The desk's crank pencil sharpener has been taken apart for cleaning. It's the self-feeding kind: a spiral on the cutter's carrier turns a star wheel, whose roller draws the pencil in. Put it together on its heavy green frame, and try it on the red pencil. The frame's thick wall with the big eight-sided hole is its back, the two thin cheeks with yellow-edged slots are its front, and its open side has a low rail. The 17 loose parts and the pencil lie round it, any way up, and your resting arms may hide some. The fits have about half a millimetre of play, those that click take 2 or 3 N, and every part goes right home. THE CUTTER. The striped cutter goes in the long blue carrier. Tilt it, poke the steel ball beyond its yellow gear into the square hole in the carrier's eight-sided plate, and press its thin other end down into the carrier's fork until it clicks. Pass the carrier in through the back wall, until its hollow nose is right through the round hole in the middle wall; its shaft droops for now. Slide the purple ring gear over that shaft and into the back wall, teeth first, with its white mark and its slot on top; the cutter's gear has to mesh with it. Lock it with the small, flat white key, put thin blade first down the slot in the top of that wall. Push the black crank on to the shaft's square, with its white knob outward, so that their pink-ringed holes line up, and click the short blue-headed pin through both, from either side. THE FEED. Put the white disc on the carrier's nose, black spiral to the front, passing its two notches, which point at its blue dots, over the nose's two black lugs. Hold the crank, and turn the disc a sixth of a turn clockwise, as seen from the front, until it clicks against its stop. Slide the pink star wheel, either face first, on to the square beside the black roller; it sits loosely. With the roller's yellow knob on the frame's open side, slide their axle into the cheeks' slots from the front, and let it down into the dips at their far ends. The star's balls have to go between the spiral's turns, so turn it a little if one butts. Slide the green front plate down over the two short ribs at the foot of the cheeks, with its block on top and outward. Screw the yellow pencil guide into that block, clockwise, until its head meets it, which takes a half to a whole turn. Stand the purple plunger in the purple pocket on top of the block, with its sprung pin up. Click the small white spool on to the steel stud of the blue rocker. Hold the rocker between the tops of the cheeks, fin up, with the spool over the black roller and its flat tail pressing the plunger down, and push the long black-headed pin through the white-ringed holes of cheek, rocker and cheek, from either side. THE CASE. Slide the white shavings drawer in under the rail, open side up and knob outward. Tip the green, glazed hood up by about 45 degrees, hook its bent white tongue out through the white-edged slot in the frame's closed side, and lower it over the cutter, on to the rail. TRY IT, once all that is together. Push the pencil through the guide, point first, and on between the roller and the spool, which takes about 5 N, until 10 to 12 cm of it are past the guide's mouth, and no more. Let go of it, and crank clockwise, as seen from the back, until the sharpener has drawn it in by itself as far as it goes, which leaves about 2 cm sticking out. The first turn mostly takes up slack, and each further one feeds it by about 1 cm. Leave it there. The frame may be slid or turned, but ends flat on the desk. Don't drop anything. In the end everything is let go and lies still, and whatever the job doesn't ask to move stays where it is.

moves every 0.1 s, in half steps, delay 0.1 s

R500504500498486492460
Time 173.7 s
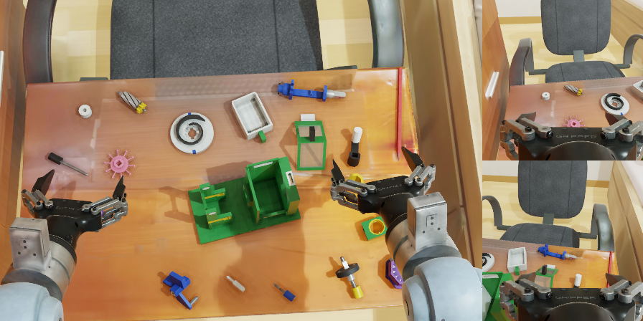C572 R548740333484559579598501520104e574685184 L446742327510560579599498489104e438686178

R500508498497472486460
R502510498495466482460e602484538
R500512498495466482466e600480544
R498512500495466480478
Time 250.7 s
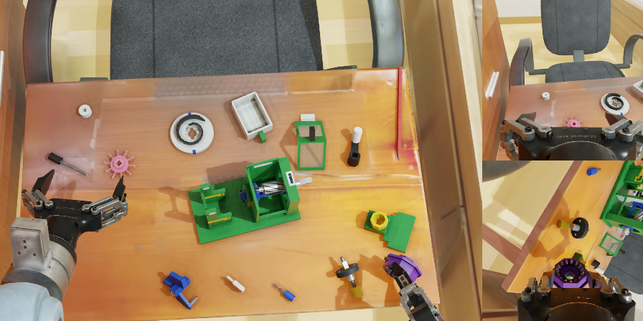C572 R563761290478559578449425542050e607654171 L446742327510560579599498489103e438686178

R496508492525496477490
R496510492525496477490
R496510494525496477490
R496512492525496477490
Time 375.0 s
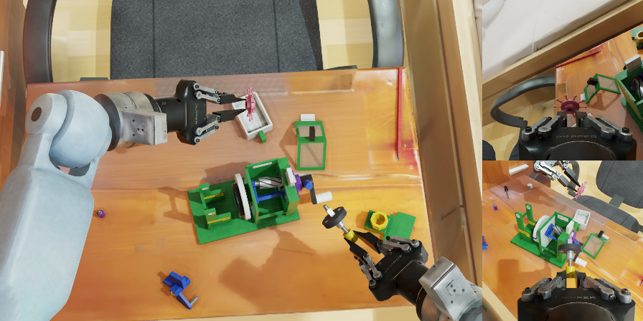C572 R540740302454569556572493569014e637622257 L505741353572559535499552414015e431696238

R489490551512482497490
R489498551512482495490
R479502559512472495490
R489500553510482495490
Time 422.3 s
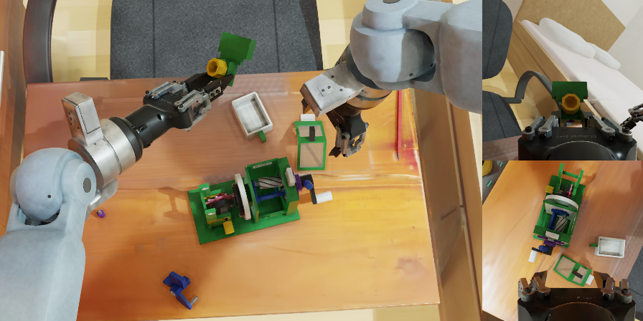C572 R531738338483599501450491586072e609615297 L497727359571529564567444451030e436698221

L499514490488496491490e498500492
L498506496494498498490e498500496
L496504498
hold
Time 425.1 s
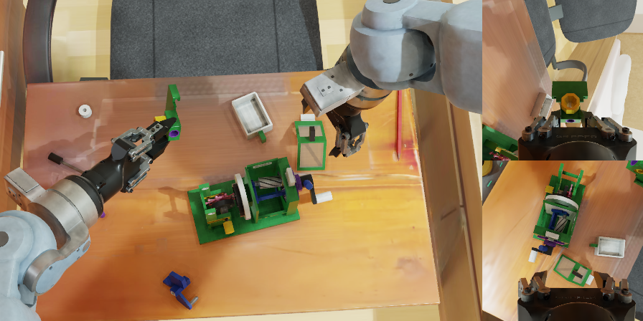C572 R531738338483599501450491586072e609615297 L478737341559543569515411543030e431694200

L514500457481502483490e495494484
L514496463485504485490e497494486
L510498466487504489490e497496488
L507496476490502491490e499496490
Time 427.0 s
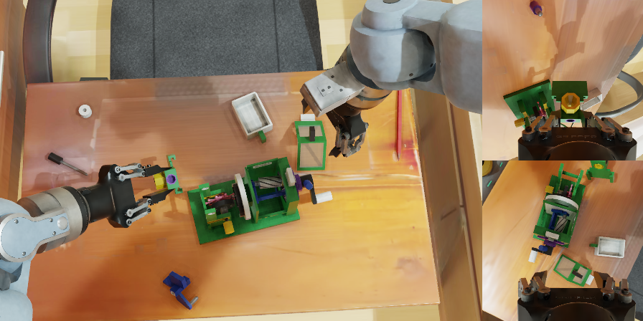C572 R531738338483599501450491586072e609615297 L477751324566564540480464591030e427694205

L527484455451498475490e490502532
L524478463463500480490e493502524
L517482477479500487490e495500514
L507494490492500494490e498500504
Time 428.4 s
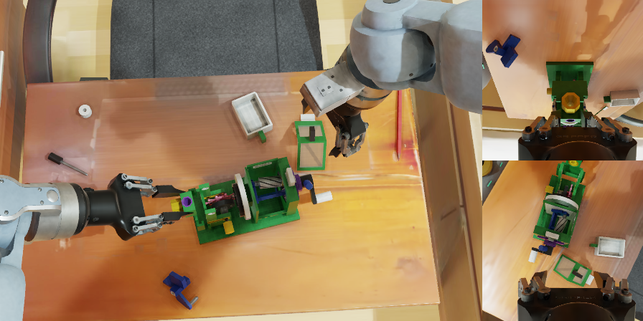C572 R531738338483599501450491586072e609615297 L483748315577560519476500597030e425695211

L504500502
L504500502
L504500502
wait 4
L502498500
L504498500
L506498500
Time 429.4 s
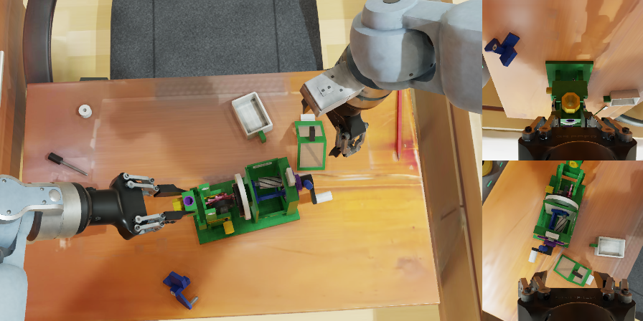C572 R531738338483599501450491586072e609615297 L484748315577560519476500597030e426695211

L506500500
L504500502
L506500502
L508498500
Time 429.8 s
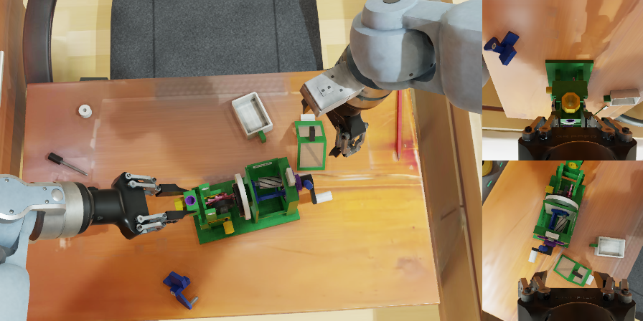C572 R531738338483599501450491586072e609615297 L485748315577560519476500597030e426695211

L506500500
L504500500
L504500500
L504500502
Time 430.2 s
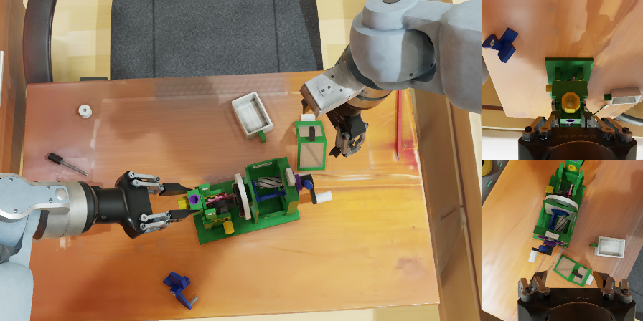C572 R531738338483599501450491586072e609615297 L486748316577560519476500597030e427695212

L504500500
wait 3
L500504500
L500506500
L500504498
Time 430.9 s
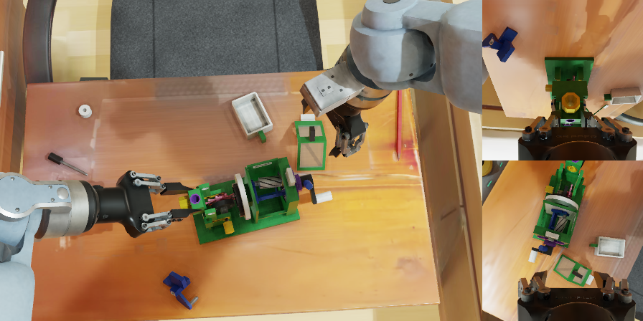C572 R531738338483599501450491586072e609615297 L486748316577560519476500597030e427696212

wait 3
L500502500
L500504500500502498490
L500506500
L500506500
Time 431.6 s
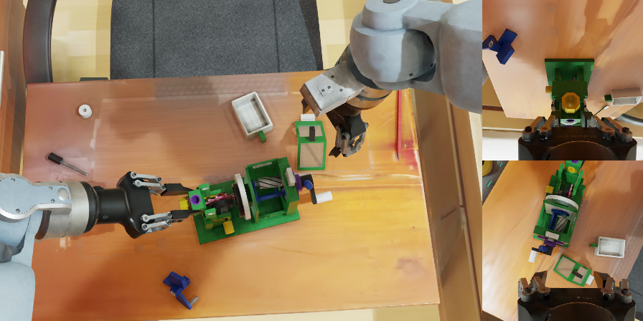C572 R530738338483599501450491586072e609615297 L486749316578560519476500597030e427696212

L500506500
L500506500
L500506500
L500506500
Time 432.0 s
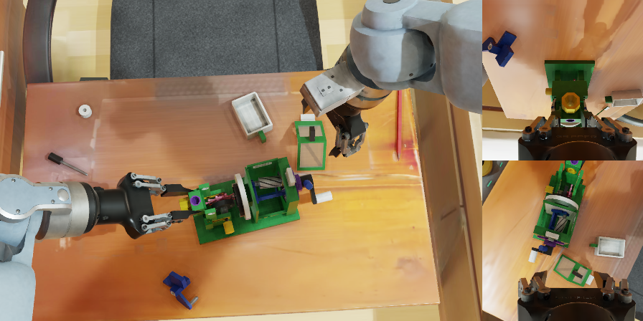C572 R530738338483599501450491586072e609615297 L486750316578560519476500597030e427696212

L500508500
L500512500
L500514500
L500514500
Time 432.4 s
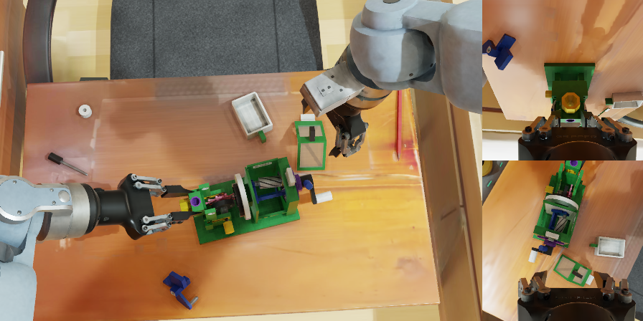C572 R530738338483599501450491586072e609615297 L486752316578560519476500597030e427696212

L500514500
L500514500
L500514500
L500512500
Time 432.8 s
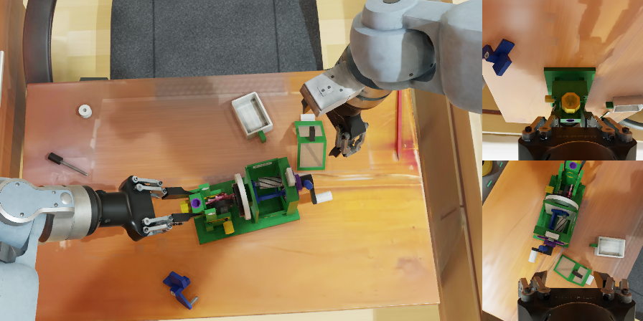C572 R530738338483599501450491586072e609615297 L486754316578560519476500597030e428696213

L500512500
L500514500
L500510500
hold
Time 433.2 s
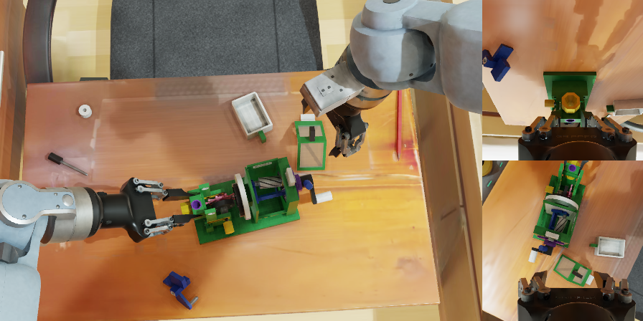C572 R530738338483599501450491586072e609615297 L486756316578560519477500597030e428696213

hold
hold
L500502500500500500517
L500502500500500500517
L500502500500500500514
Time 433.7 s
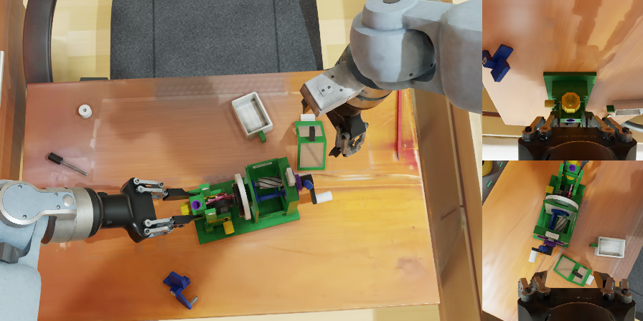C572 R530738338483599501450491586072e609615297 L487756316578560519477500597037e428696213

hold
hold
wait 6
L482486497
L464472492
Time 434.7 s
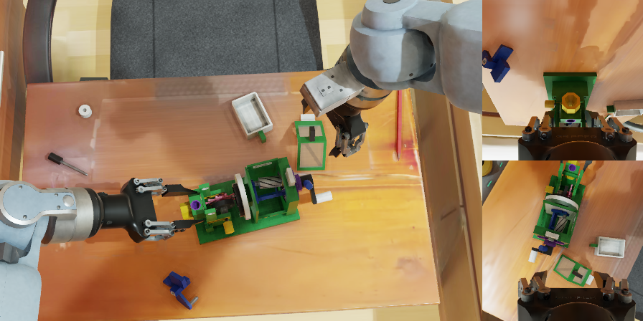C572 R530738338483599501450491586072e609615297 L486756316578559519477500597045e427696213

L451466489
L451468487
L470480490
L486494495e504500494
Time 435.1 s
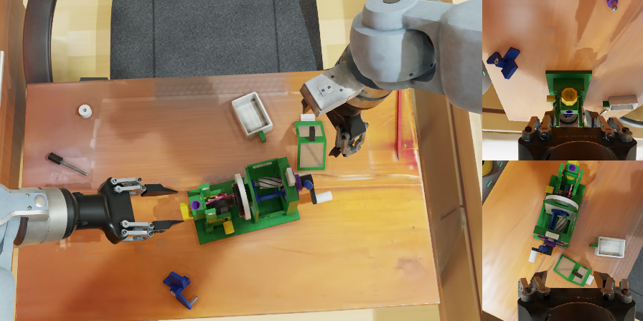C572 R530738338483599501450491586072e609615297 L479750314578559519477499597045e424695211

L498500496e510502497
hold
hold
hold
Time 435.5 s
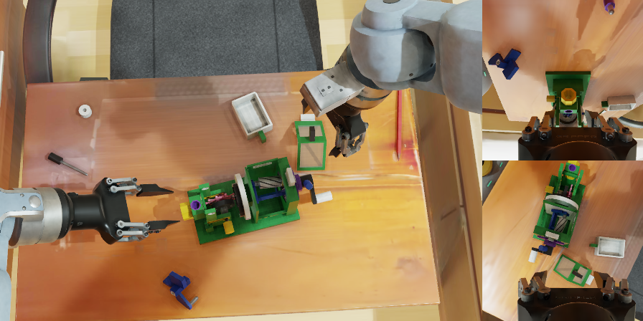C572 R530738338483599501450491586072e609615297 L478750314578560519477500597045e424695211

hold
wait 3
L498502500502502504500e500500500
L492512502503504512500e502500502
L484524505507508522500e504502506
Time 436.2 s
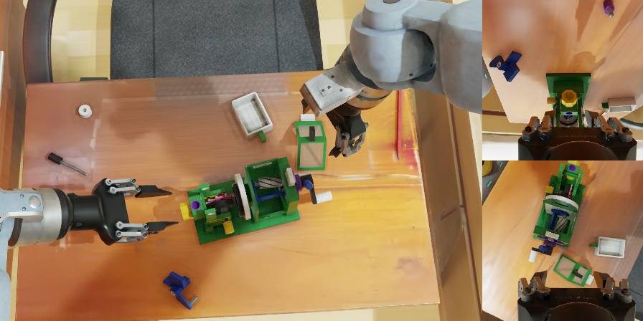C572 R530738338483599501450491586072e609615297 L477751314577561519477499597045e425695211

L475530513510512535500e505504512
L465528522514514543500e505504516
L454522532517516547500e505504518
L444514539519514549500e505504518
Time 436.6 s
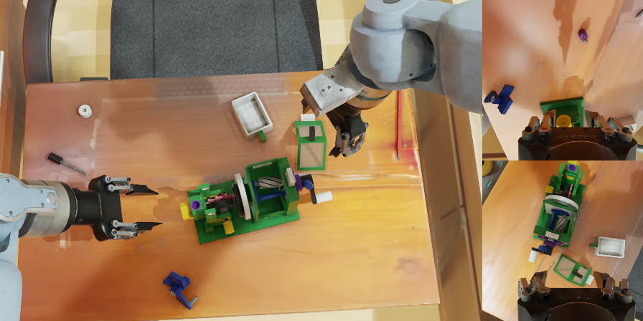C572 R530738338483599501450491586072e609615297 L471757315562576518485489598045e425695212

L437502547519512549500e505504518
L437488551519512549500e505504520
L439478551520510545500e505504518
L449472547518508537500e505502514
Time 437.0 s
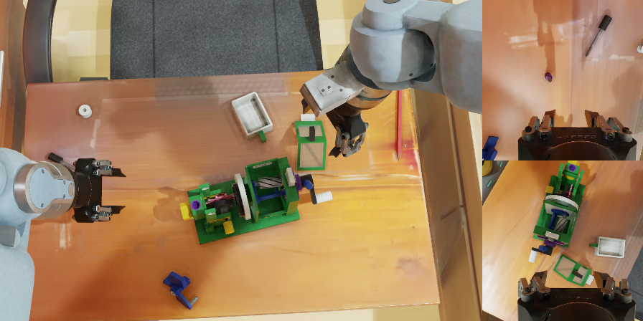C572 R530738338483599501450491586072e609615297 L454759324529592525503473596045e426696216

L462474538515506527500e503502510
L480480527509504515500e504502508
L495490514504502506500e502500504
L500494506
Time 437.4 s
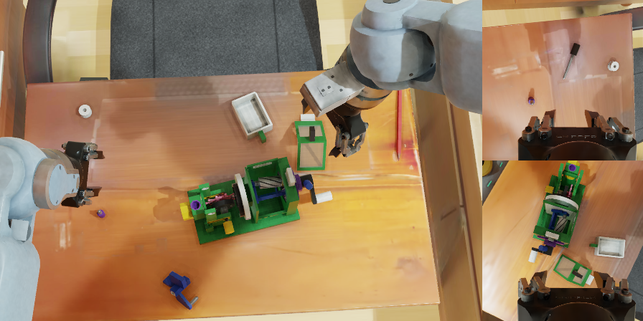C572 R530738338483599501450491586072e609615297 L447756330514594531511467594045e427696218

L502498502
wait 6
L498504502500500502500e502500500
L492516500497502510500e504502506
L484534497493504522500e509502517
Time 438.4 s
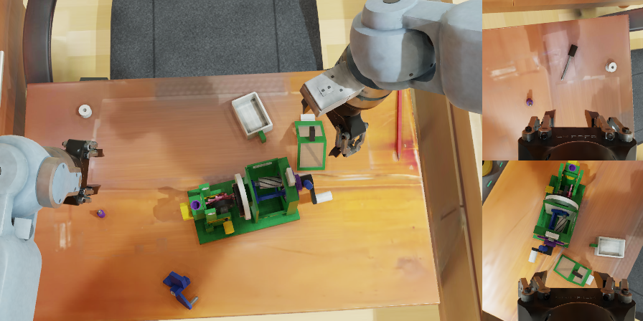C572 R530738338483599501450491586072e609615297 L447755331513594532512467594045e427696218

L478548495490506530500e513504525
L472552496488510537500e514504531
L466548498487512545500e516504537
L465536508489512547500e518504541
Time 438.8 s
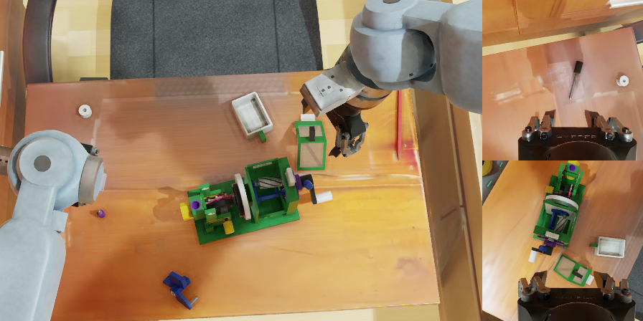C572 R530738338483599501450491586072e609615297 L440764331490596526524477594045e429697224

L465522512491514550500e518502541
L465506520495514550500e518500539
L473496525497514546500e516500535
L479488525498512538500e514500531
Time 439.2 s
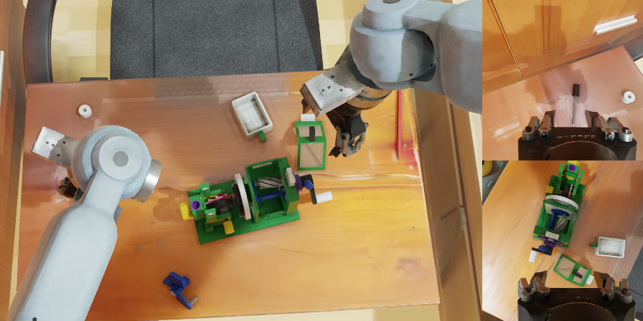C572 R530738338483599501450491586072e609615297 L432766335458587525538492592045e433697231

L483486519500510530500e511500523
L489490511501506518500e505500512
L498500502498502506500e502500506
hold
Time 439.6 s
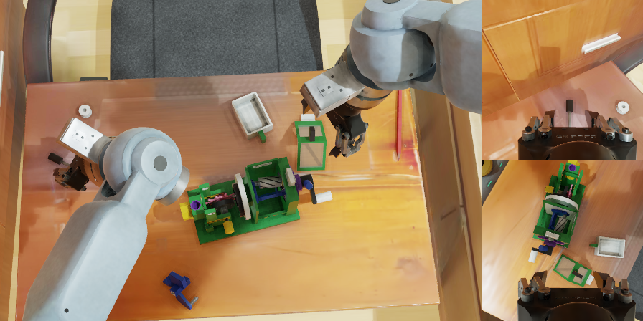C572 R530738338483599501450491586072e609615297 L429764338445578528545499589045e435697235

hold
L500504496
L500504496
L500502496
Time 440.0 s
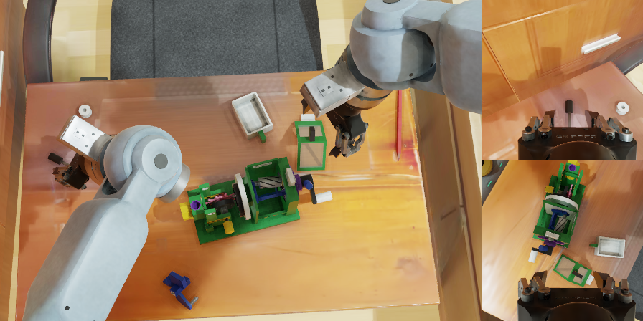C572 R530738338483599501450491586072e609615297 L429764339445578528545499590045e435697236

hold
hold
hold
L500500500500500500477
L500500500500500500477
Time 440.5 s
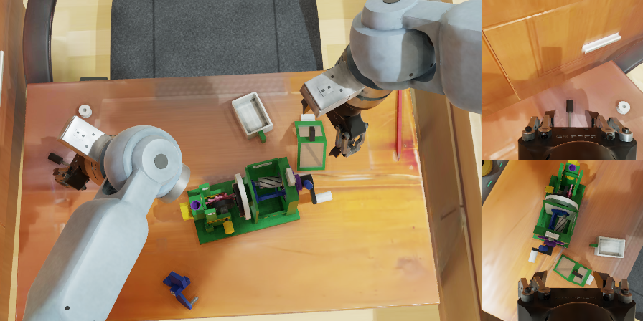C572 R530738338483599501450491586072e609615297 L429764338445579528545500590045e435697236

L500500500500500500483
L500500500500500500495
hold
hold
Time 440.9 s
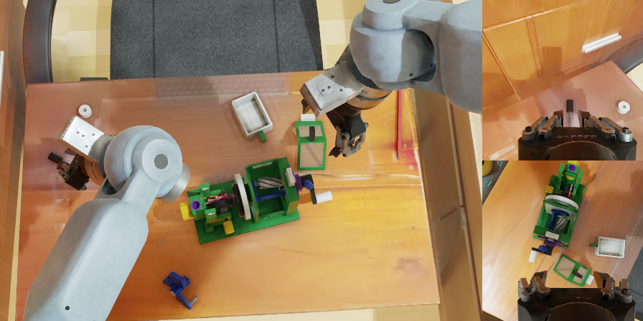C572 R530738338483599501450491586072e609615297 L429764338445579528545500590023e435697236

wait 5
L488518507
L475538515500502500500
L469540514
L467534510
L477522511
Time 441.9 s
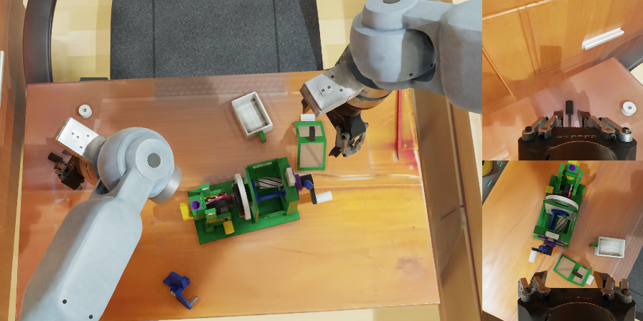C572 R530738338483599501450491586072e609615297 L426770340446579528546500589023e434697237

L482514507
L488504505502500502483
L492500504502500502483e486496505
L492500502500500502489e488496505
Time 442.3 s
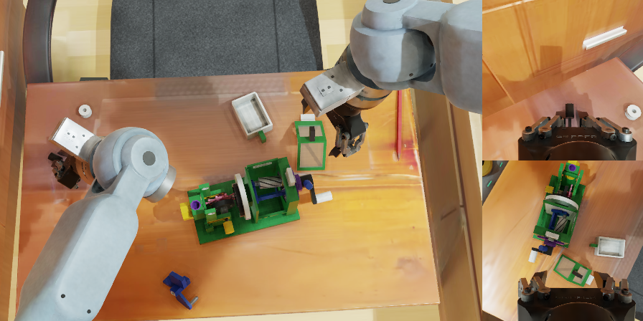C572 R530738338483599501450491586072e609615297 L424773342445579529545499589015e434697238

L494500502500500500494
L496500500500500500494
L496500500500500500494
L496484500
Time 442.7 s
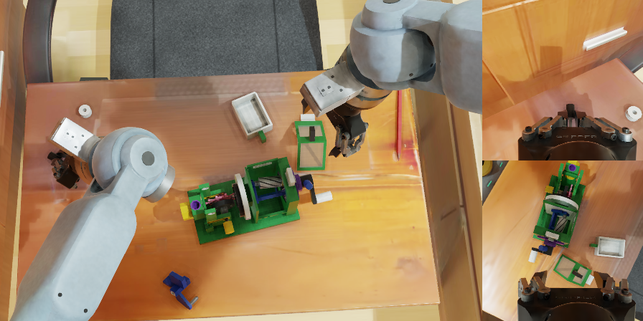C572 R530738338483599501450491586072e609615297 L424773342445579528545499589012e433696238

L498466500
L500454502
L500454504
L500472502
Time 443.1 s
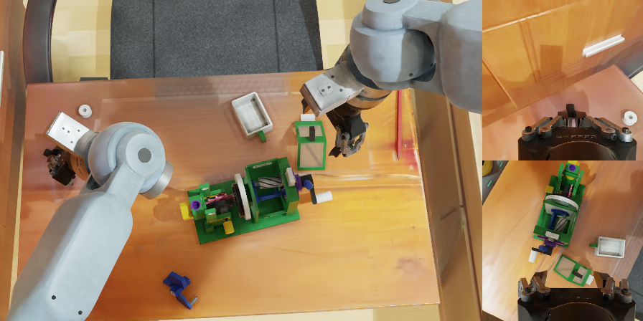C572 R530738338483599501450491586072e609615297 L423768341445579528546500589012e431696238

L500488502
hold
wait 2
L531502518500512500490e506500506
L619508557500546500490e519500521
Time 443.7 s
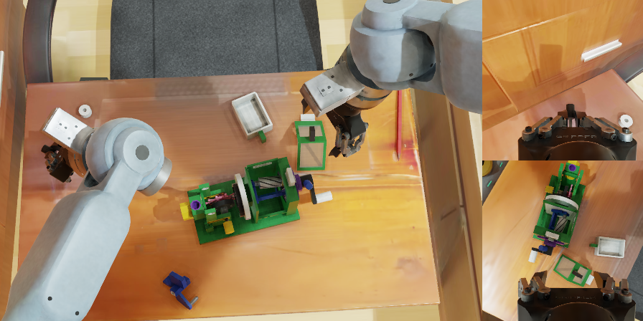C572 R530738338483599501450491586072e609615297 L424764342445578529547500588012e431696238

L732512587502584500490e534500538
L804512577502602498490e545498547
L790512540500594500490e542496544
L700508513498564500490e530496534
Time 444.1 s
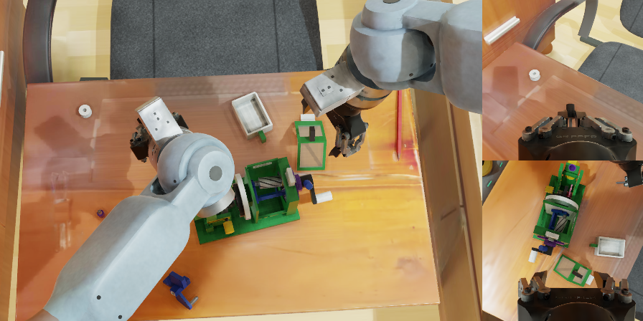C572 R530738338483599501450491586072e609615297 L469767356470578554587499550012e436696244

L584502503498528500490e513498517
L516498503500506502490
L502498504
hold
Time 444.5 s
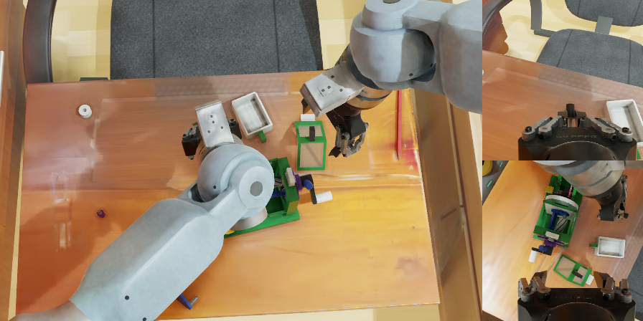C572 R530738338483599501450491586072e609615297 L486767356481579558595500532012e440695247

L504498502
L506498502
L504498502
hold
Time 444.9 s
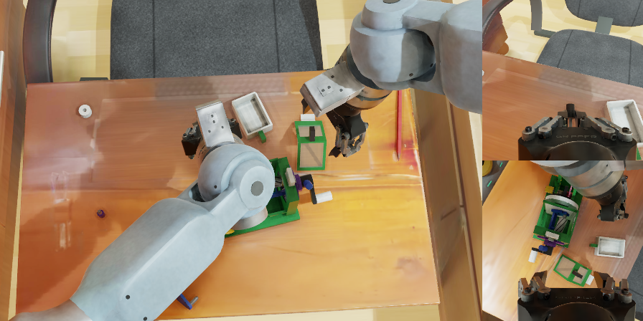C572 R530738338483599501450491586072e609615297 L486767356481579558595500531012e440695248

hold
hold
L500506500
L500514500
L500518498
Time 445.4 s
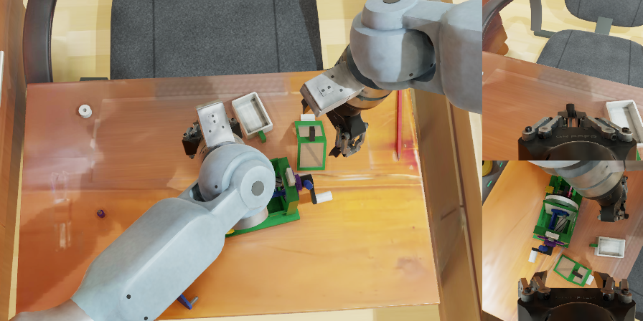C572 R530738338483599501450491586072e609615297 L486768357481579559595500531012e440695248

L502518500e485492517
L502514500e481490523
L494510504
L492514500
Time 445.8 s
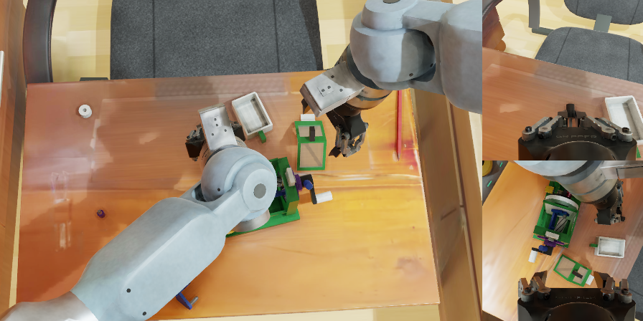C572 R530738338483599501450491586072e609615297 L487771357481579559595499531012e439694251

L496514498
L496508498e487494509
Le487494509
L496502500
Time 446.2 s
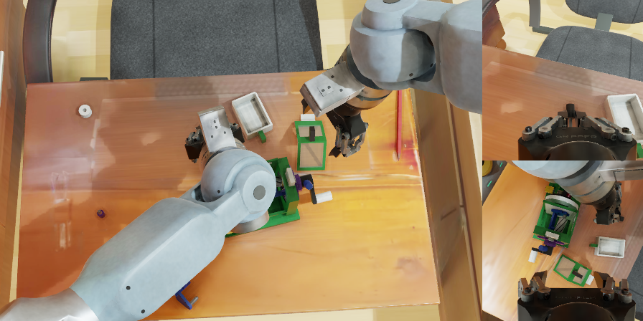C572 R530738338483599501450491586072e609615297 L487772357481579559595499531013e438694252

L496502500
L496502500
L496502500
L496502500
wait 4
L498500498500500500514
L498500498500500500508
L500500498500500500506
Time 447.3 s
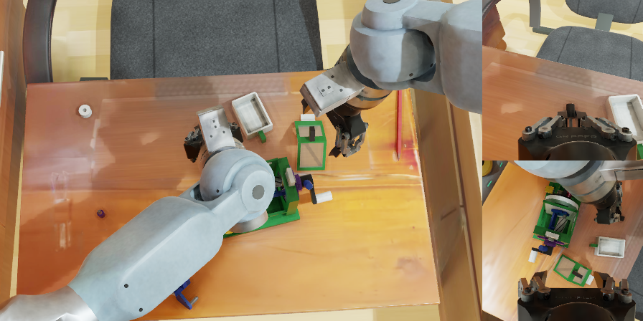C572 R530738338483599501450491586072e609615297 L487772357481579559595500531013e437693252

L504500498
L504500498
L504500498
L504500498
L504500500
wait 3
L506478494e494500496
L513426481e485502489
L512376473e477500487
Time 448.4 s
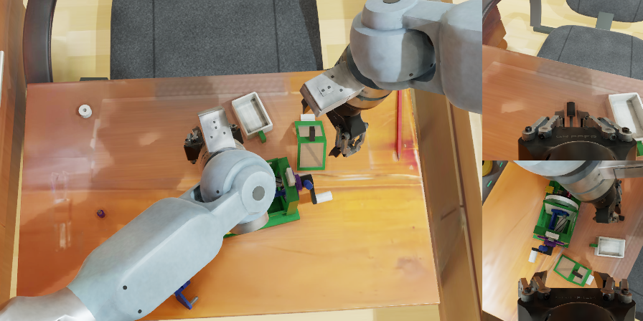C572 R530738338483599501450491586072e609615297 L487770355480579558595501531020e436693252

L511384483e479500489
L506436494e488500495
L498480500
L492498502
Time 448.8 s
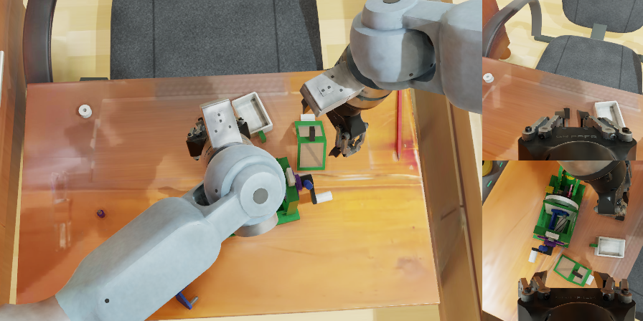C572 R530738338483599501450491586072e609615297 L489754351482579558595499531020e434694250

L494498504
L494496504
L494498502
L496498502
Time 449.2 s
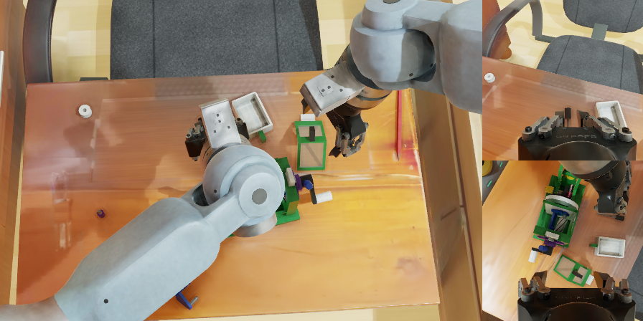C572 R530738338483599501450491586072e609615297 L489754351481579558595500531020e434693250

L498496502
L500498502
hold
hold
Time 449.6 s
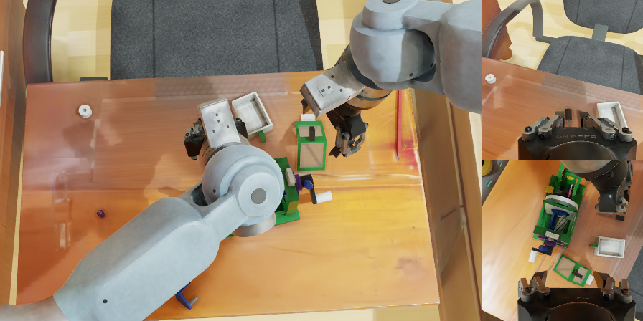C572 R530738338483599501450491586072e609615297 L488753351481579558595500531020e433694250

hold
L500500502502500498500e498502496
L500504504504498494500e499504486
L500508502507498490500e500508472
L496512504509498486500e500512456
L490514505513498485500e499514444
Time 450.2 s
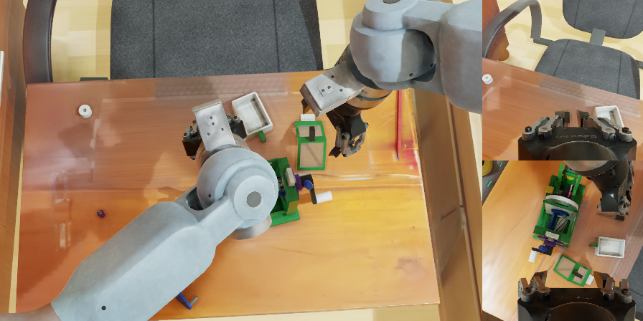C572 R530738338483599501450491586072e609615297 L488754353484577562595494532020e433695246

L480516505515496485500e500514432
L470516502517496483500e500514422
L458512500519496485500e499510410
L442512493521498489500e499506404
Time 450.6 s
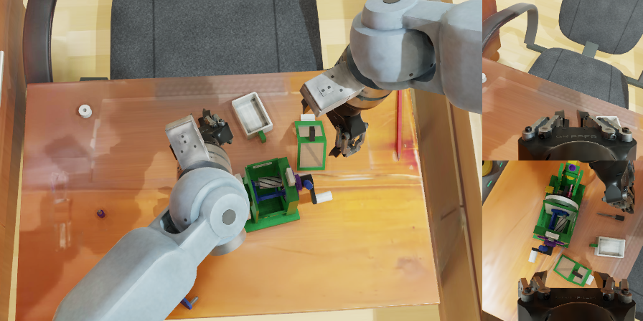C572 R530738338483599501450491586072e609615297 L484755355491570571593480531020e433697233

L433510484522500493500e500502396
L421512474522502497500e498494392
L418510461522506503500e498488390
L413510447520510507500e498480390
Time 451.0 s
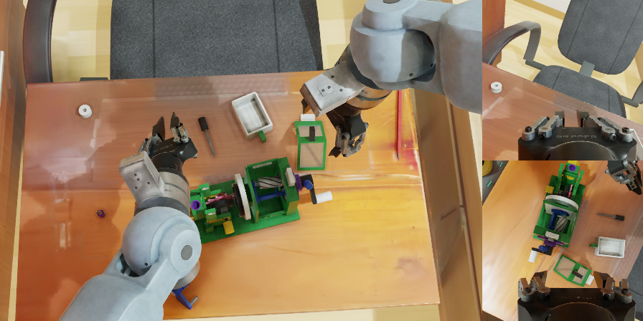C572 R530738338483599501450491586072e609615297 L471756353496556583593471525020e433697213

L416512433515514511500e498474392
L418514423513516517500e498468396
L429514414509520519500e499464402
L439520404505524518500e499460408
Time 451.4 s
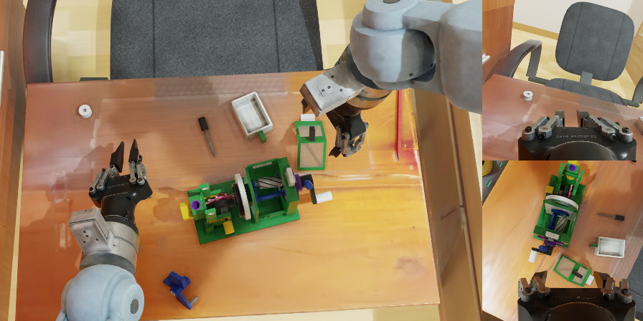C572 R530738338483599501450491586072e609615297 L456757341501546589597478510020e433692192

L445520401501524520500e499458416
L454524399497524520500e498458426
L465522404495524518500e500460436
L469522412495522516500e499464448
